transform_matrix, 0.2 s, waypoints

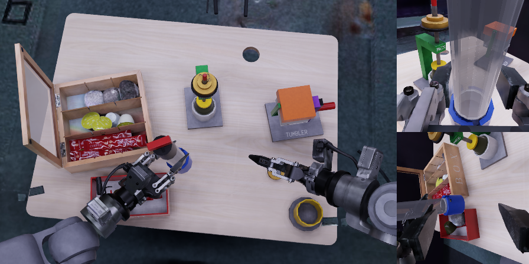R 398 -121 227, 36 73 -58, 8 -65 -76, 72. L 411 61 198, 76 -62 -20, -62 -78 3, 40. Camera 169 -5 1165, 29 3 -96, 9 -100 0
right matrix: 0.929 0.076 0.363 0.398 -0.232 -0.646 0.727 -0.121 0.290 -0.759 -0.582 0.227; gripper: 0.072
left matrix: 0.173 -0.622 0.763 0.411 -0.096 -0.782 -0.616 0.061 0.980 0.033 -0.195 0.198; gripper: 0.040

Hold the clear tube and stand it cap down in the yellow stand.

right matrix: 0.928 0.076 0.363 0.398 -0.231 -0.646 0.727 -0.121 0.291 -0.759 -0.583 0.227
left matrix: 0.250 -0.572 0.781 0.406 0.043 -0.800 -0.599 0.068 0.967 0.184 -0.175 0.199; gripper: 0.000
